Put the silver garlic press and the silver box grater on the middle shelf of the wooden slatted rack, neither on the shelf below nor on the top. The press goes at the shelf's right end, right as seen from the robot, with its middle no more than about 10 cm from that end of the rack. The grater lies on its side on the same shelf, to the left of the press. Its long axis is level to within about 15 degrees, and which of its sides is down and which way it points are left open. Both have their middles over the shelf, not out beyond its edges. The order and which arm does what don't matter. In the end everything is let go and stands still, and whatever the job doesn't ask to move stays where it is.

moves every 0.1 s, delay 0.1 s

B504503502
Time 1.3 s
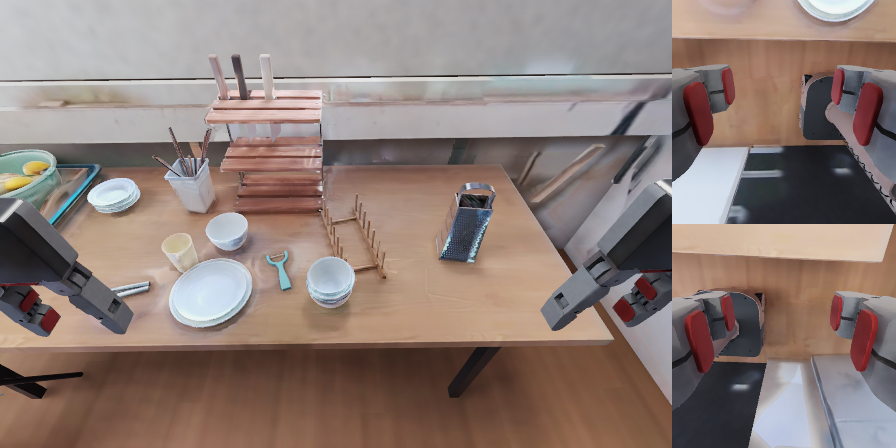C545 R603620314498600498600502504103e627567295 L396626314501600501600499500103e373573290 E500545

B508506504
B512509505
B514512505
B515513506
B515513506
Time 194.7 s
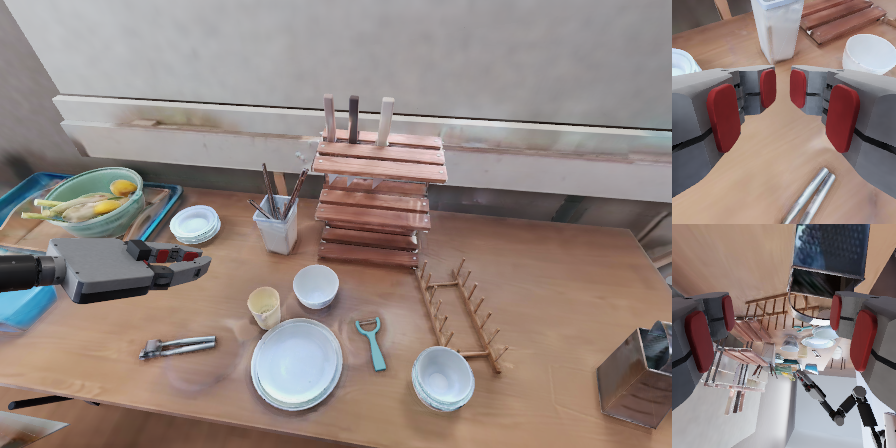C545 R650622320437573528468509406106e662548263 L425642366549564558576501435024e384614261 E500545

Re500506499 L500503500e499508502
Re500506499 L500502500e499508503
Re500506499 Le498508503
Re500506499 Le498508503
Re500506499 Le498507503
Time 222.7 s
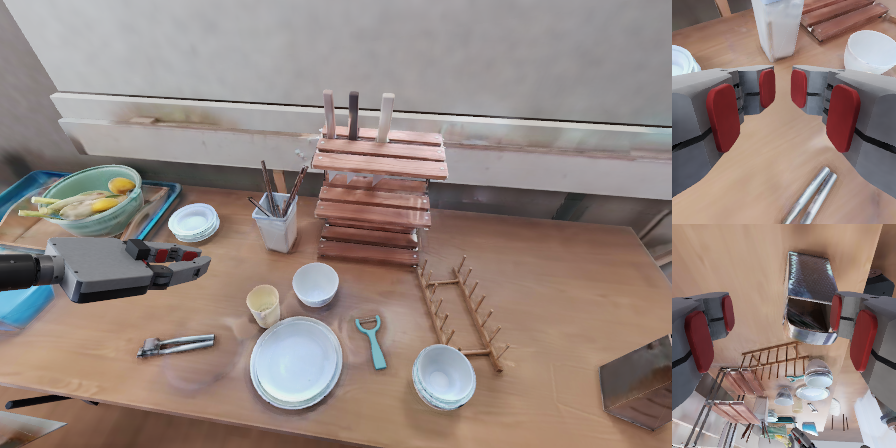C544 R667621316468594515472506404106e666552260 L424643364548565559577501437024e386615259 E500545

hold
hold
R501492502500497499500
R502484503500495498500
R498474507502490497500
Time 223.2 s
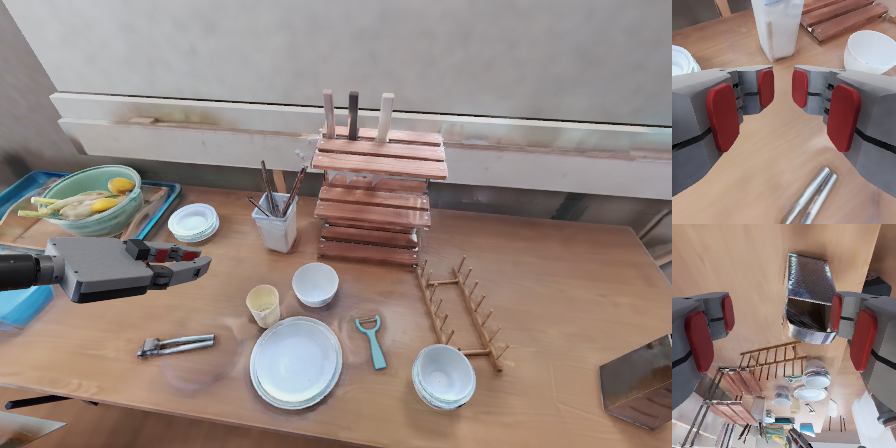C544 R668618316469594513476506403106e665549263 L424643364548565559577501437024e386615259 E500545

R494468509502486495500
R490476510502488495500
R488488509502490496500
R489494506502491497500
R490494505501491497500
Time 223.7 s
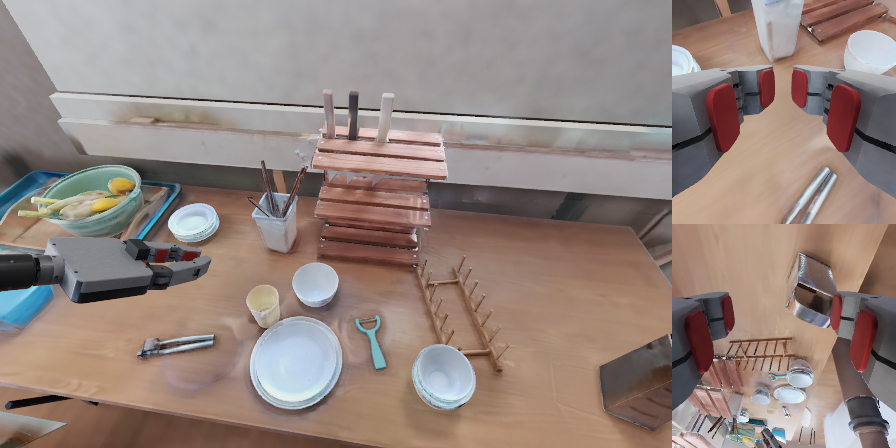C544 R663608320474596511497510401106e662542268 L424643364548565559577501437021e386615259 E500545

R490495505501492496500
R488495506502491496500
R488496505501491497500
R488495505501491497500
R488495506501491496500
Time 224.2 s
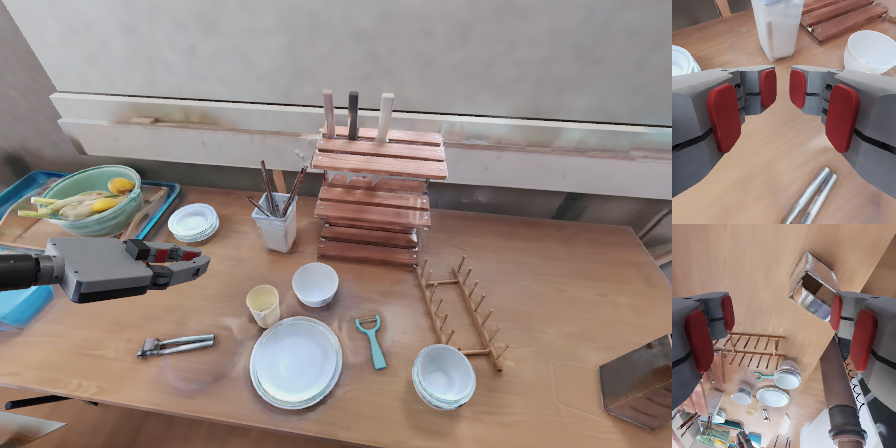C544 R657605322478597509514512402106e660543271 L424643364548565559577501437024e386615259 E500545

R490496505501492497500
R491496505501493498500
R491496504501494497500
R492497504501494497500
R495498503501496498500
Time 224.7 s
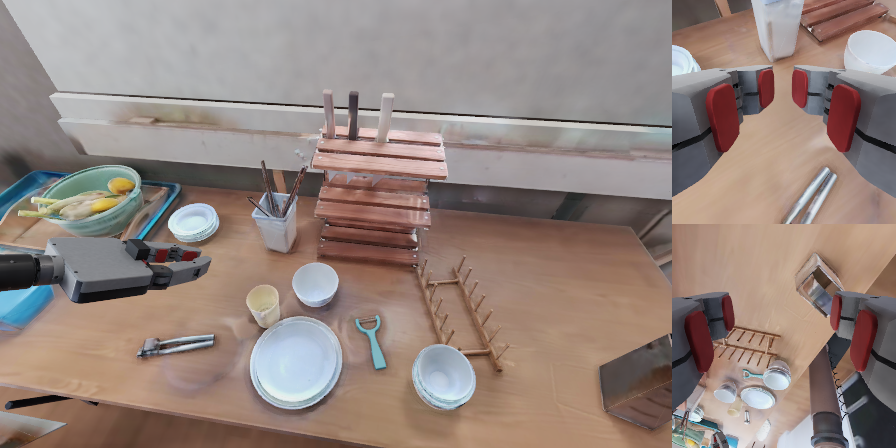C544 R652603324483598508527513405106e658542274 L424643364548565559577501437024e386615259 E500545

R495498502500497499500
R494498502500496499500
R494498503501496498500
R495498502501496498500
R496498502501496499500
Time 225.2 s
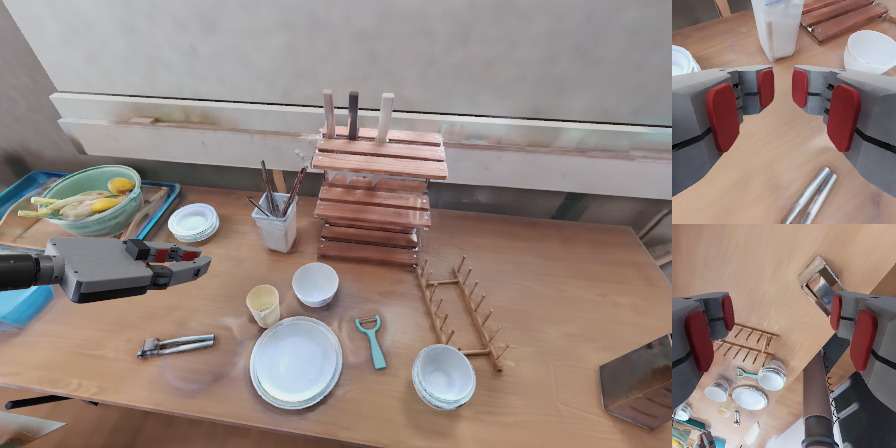C544 R650602325485598508534513407106e657542276 L424643364548565559577501437023e386615259 E500545

R496499502500497499500
R497499502500498499500
R497499502500498499500
R497499501500498499500
R497499501501498499500
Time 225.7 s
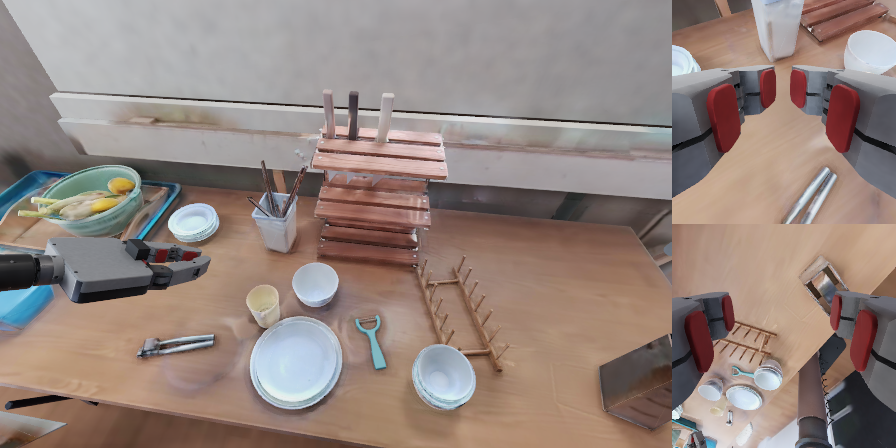C544 R648601326486599508537513408106e656542277 L424643364548565559577501437022e386615259 E500545

R498499501501498499500
R498499501
R498499501500498500500
R498500501
R498499501500498499500
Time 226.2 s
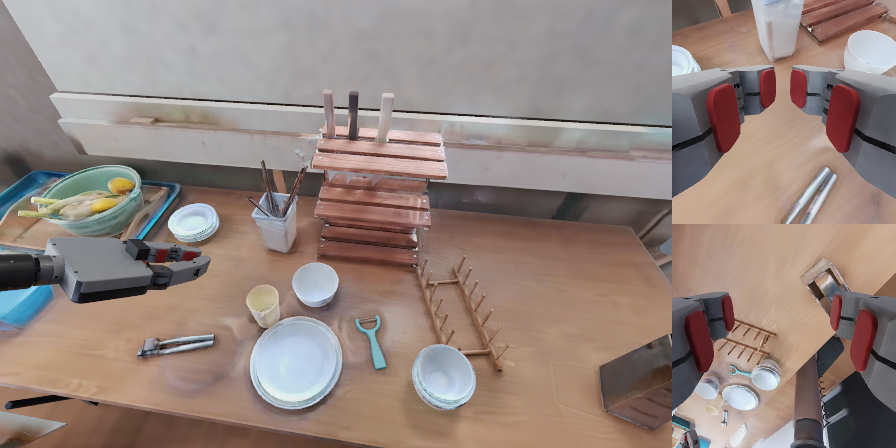C544 R647601327486599508541513410106e656542277 L424643364548565559577501437025e386615259 E500545

R498499501
R497499501
R498500501500498500500
R498500501
R498499501500499499500
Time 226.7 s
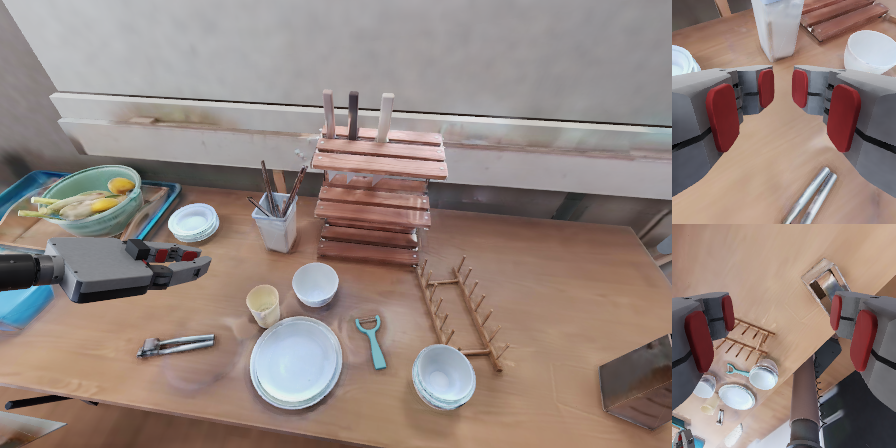C544 R646600327487599508544513411106e655541278 L424643364548565559577501437024e386615259 E500545

R498499500
hold
hold
hold
hold
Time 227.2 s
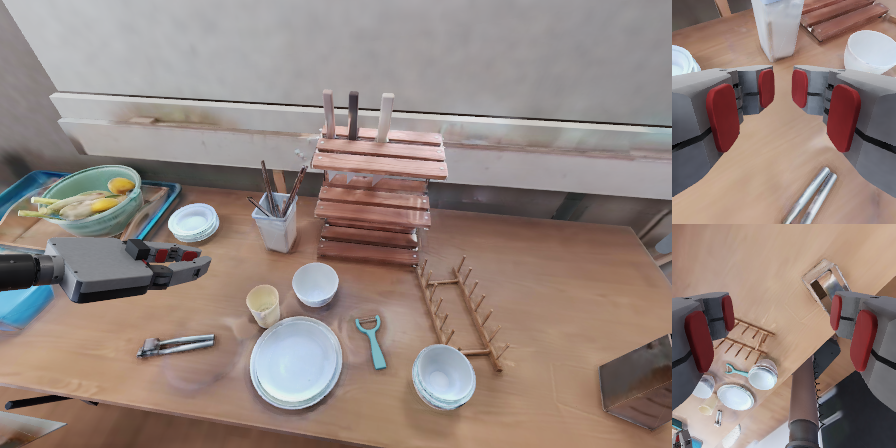C544 R645600327488599508544512411106e655541279 L424643364548565559577501437022e386615259 E500545

hold
hold
hold
B502505501
B504510503
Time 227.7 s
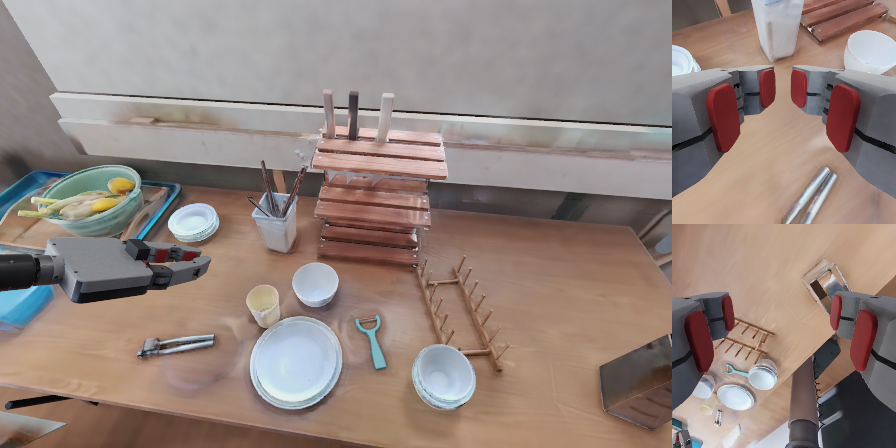C544 R645600327488599508544512411106e654541279 L424643364548565559577501437022e385615259 E500545

B506514504
B507517504
B507518504
B507518505
B507518505
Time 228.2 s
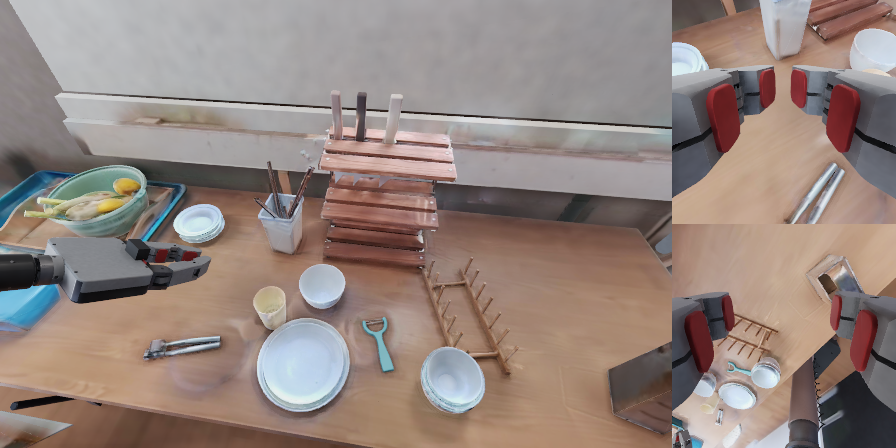C545 R642602320488599508543512411106e651543272 L421644361549565559576501436024e381616256 E500545

B507517505
B508517505
B508517505
B508517505
B507518505
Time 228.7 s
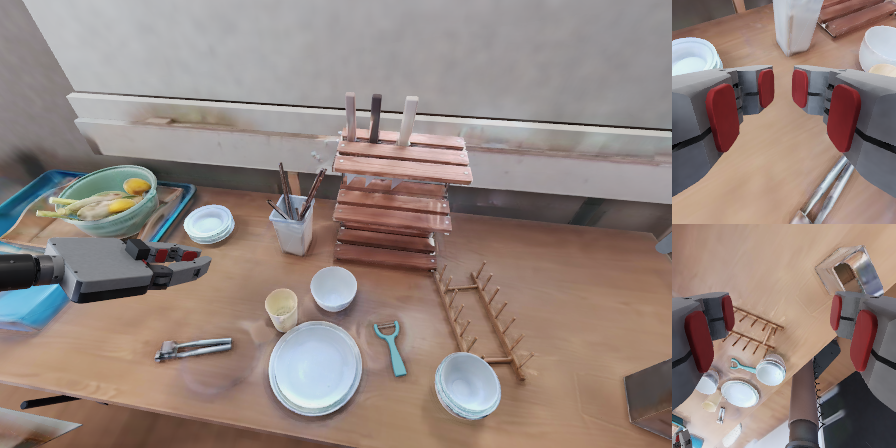C546 R642603320488599508542512410106e651544271 L422646362549565558576501435024e381618258 E500545

B507518505
B507518505
B507517505
B507517505
B507517505
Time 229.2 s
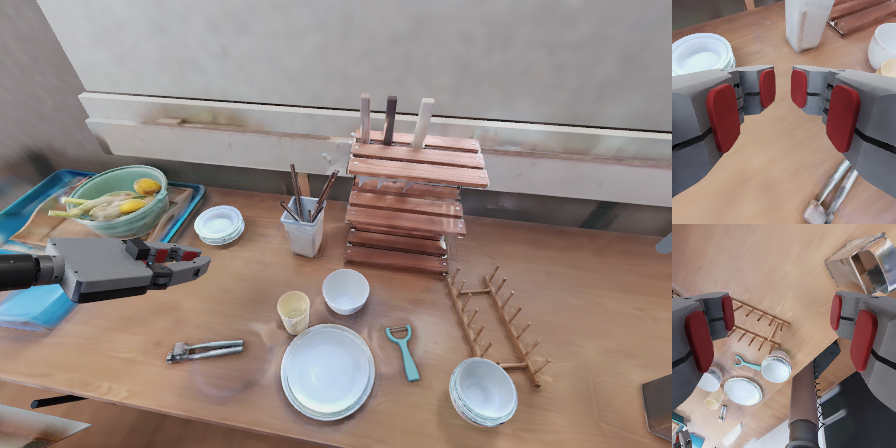C545 R644598321488599508543512411106e653539272 L424640361549565559576501435022e384612256 E500545

B507517505
B508517505
B508517505
B508518505
B507518505
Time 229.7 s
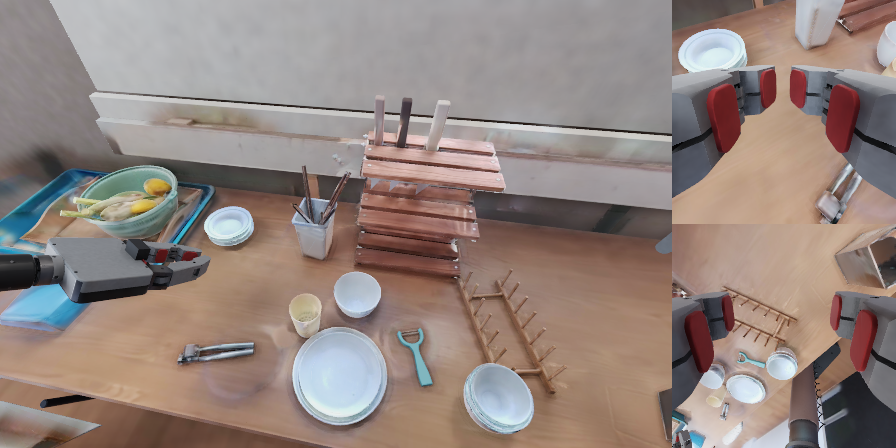C545 R640602323488599508544512411106e649543274 L419645360548565559577501436024e380617255 E500545

B507518505
B507518505
B507517505
B508517505
B506513503
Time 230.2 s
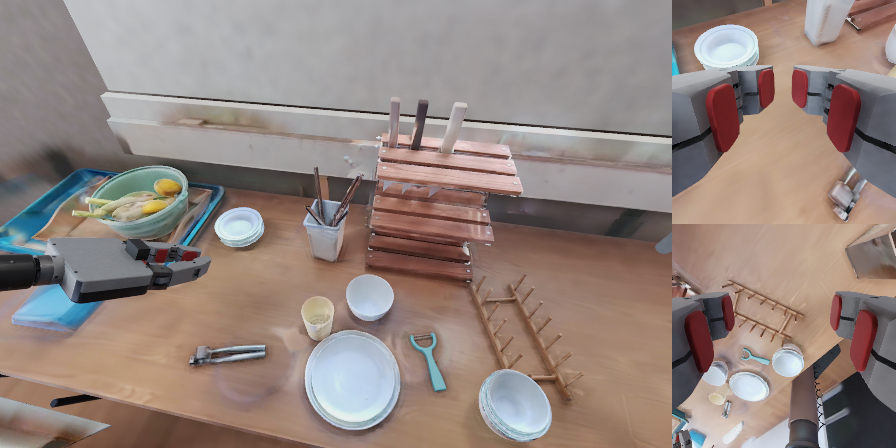C545 R641600323488599508543512410106e650541274 L421643364549565558576501435024e380615260 E500545

B504508502
hold
hold
hold
hold
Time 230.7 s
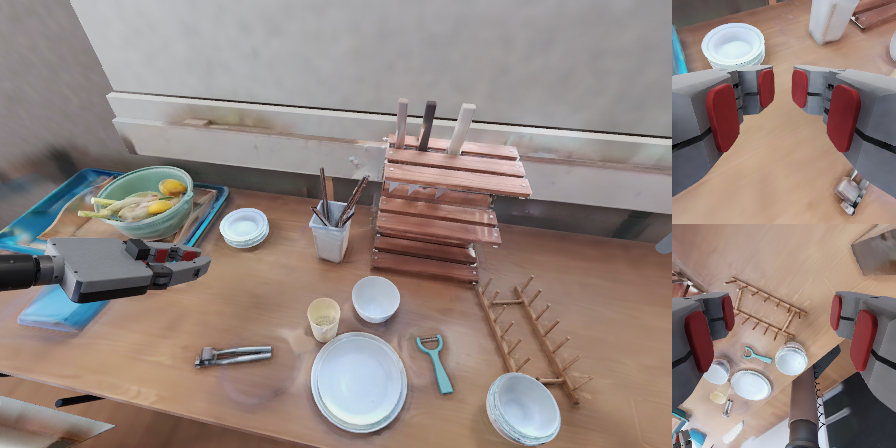C545 R642603322488599508542512410106e651544273 L423646366550565558575501434023e381618262 E500545

hold
hold
hold
hold
hold
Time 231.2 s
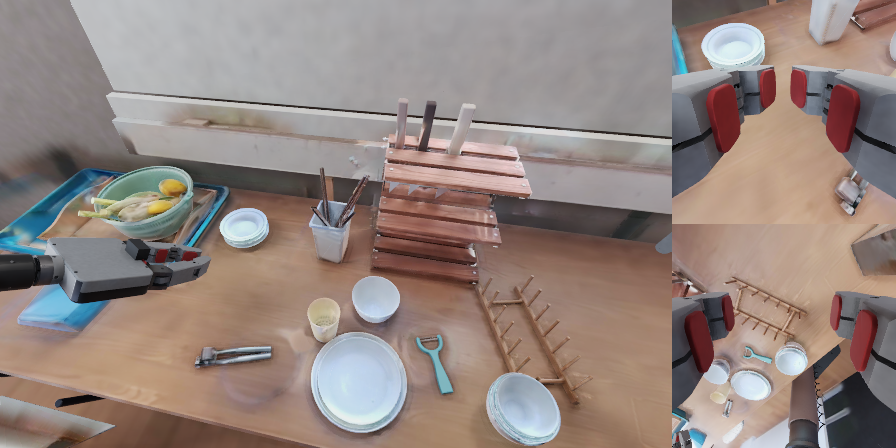C545 R642603322488599508542512410106e651544273 L423646366550565558575501434021e381618262 E500545

hold
hold
hold
hold
hold
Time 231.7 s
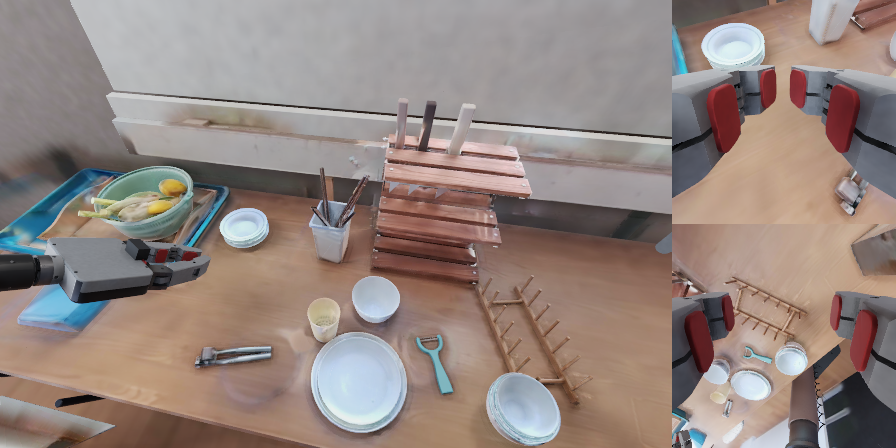C545 R642603322488599508542512410106e651544273 L423646366550565558575501434024e381618262 E500545

hold
hold
hold
hold
hold
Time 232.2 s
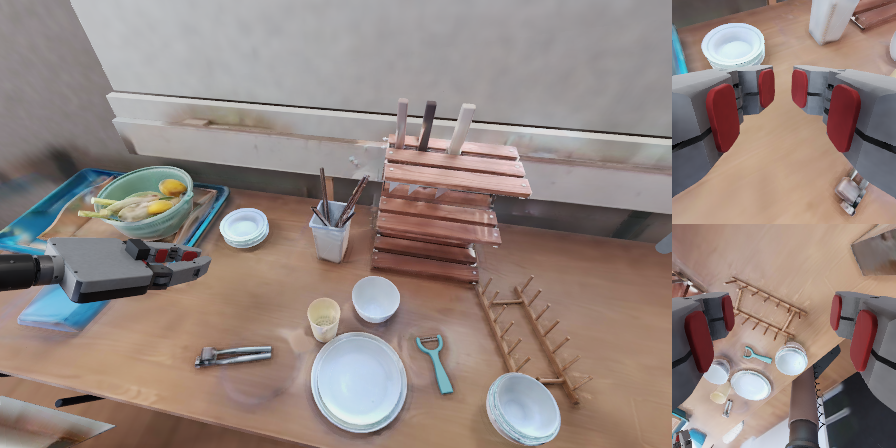C545 R642603322488599508542512410106e651544273 L423646366550565558575501434024e381618262 E500545

hold
hold
hold
hold
hold
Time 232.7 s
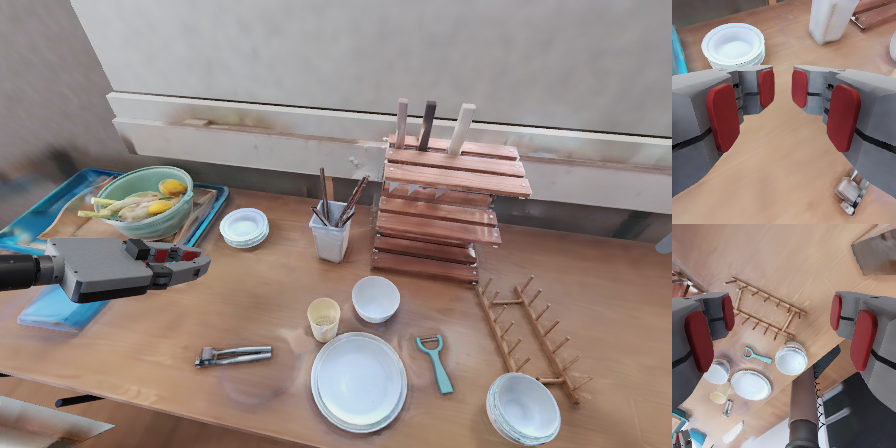C545 R642603322488599508542512410106e651544273 L423646366550565558575501434022e381618262 E500545

hold
hold
hold
hold
hold
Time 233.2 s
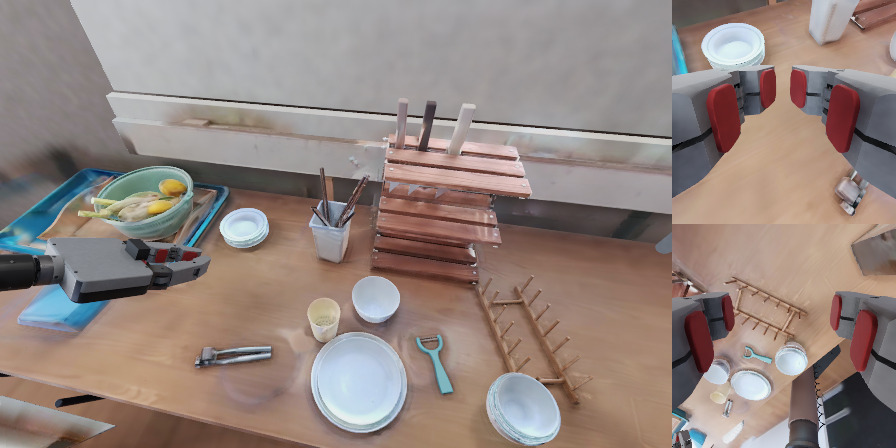C545 R642603322488599508542512410106e651544273 L423646366550565558575501434022e381618262 E500545

hold
hold
hold
hold
hold
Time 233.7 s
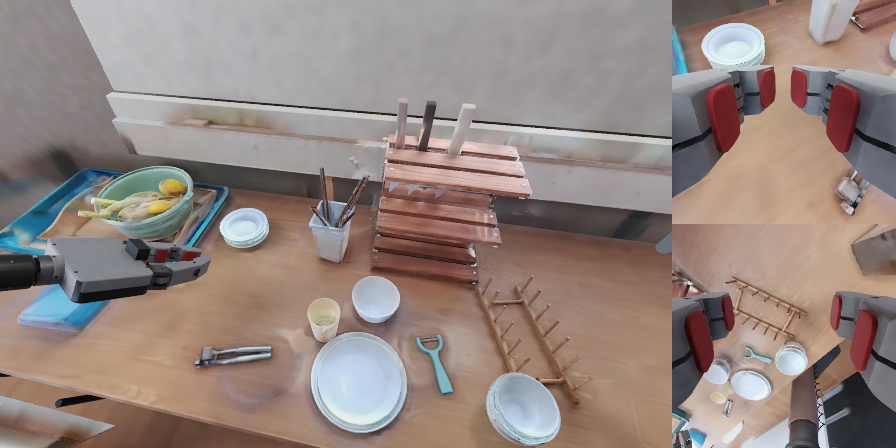C545 R642603322488599508542512410106e651544273 L423646366550565558575501434024e381618262 E500545

hold
hold
hold
hold
hold
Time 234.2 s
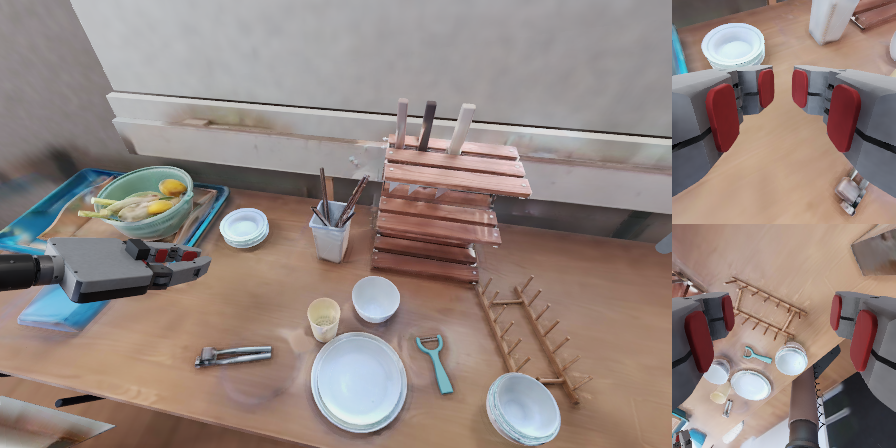C545 R642603322488599508542512410106e651544273 L423646366550565558575501434023e381618262 E500545

hold
hold
hold
hold
hold
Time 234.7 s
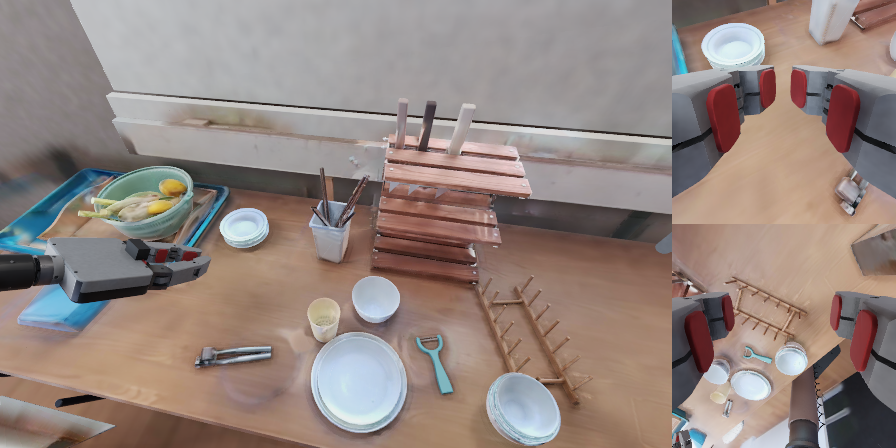C545 R642603322488599508542512410106e651544273 L423646366550565558575501434022e381618262 E500545

hold
hold
hold
hold
hold
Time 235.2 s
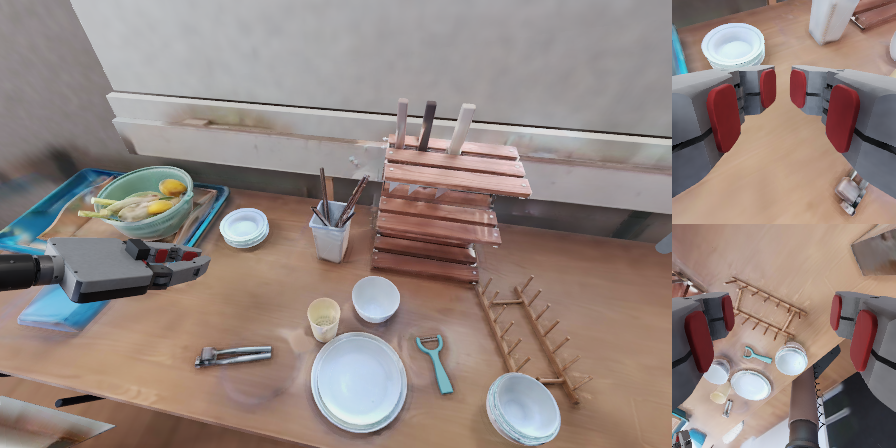C545 R642603322488599508542512410106e651544273 L423646366550565558575501434024e381618262 E500545

hold
hold
hold
hold
hold
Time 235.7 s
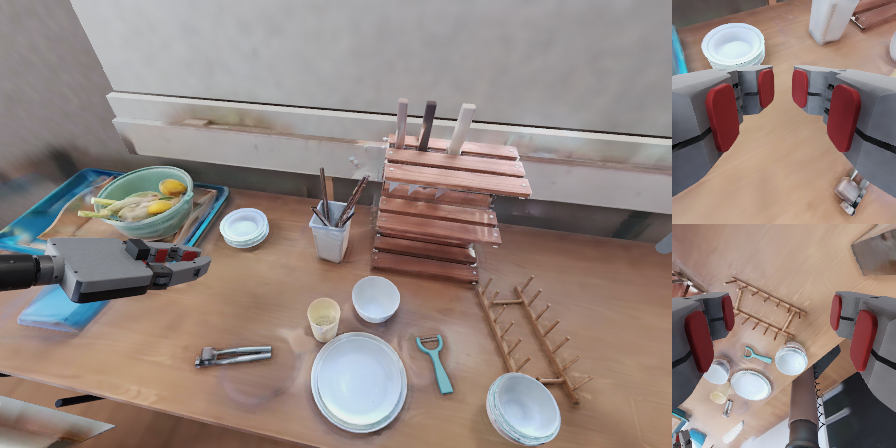C545 R642603322488599508542512410106e651544273 L423646366550565558575501434024e381618262 E500545

hold
hold
hold
hold
hold
